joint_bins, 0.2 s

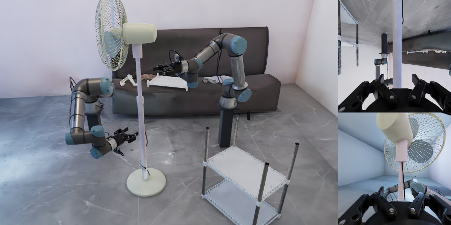R joints 206 -74 103 -209 -94 -180, -425 24 588, -38 93 0, 93 38 0, 88. L joints -84 -28 52 -24 -43 -179, -516 190 211, 75 -66 -1, 66 75 0, 87. Camera -2048 6 1205, 87 -3 -49, -5 -100 -2

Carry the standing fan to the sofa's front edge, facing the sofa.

124 132 122 130 132 128 255 128 128 129 128 128 128 254
